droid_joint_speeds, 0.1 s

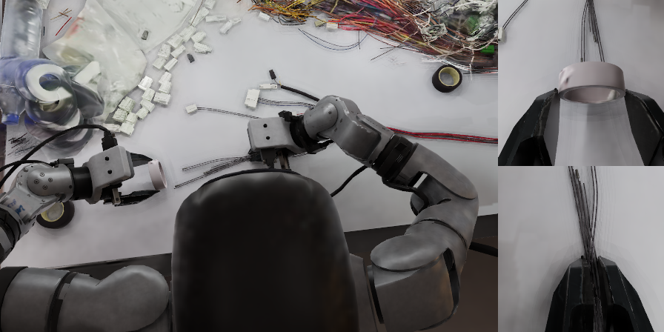R joints -39 -40 45 -5 15 25 54, 230 -14 11, -7 70 -71, 100 8 -1, 7. L joints -73 92 -117 2 -55 -35 -39, 206 165 46, 13 -78 -62, -99 -16 0, 49. Camera 41 19 742, 23 -3 -97, -12 -99 0

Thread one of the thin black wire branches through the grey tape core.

[-0.03, -0.03, -0.05, -0.06, 0.04, 0.05, 0.02, 0.95, 0.02, -0.02, 0.00, 0.01, 0.00, -0.02, 0.01, 0.92]
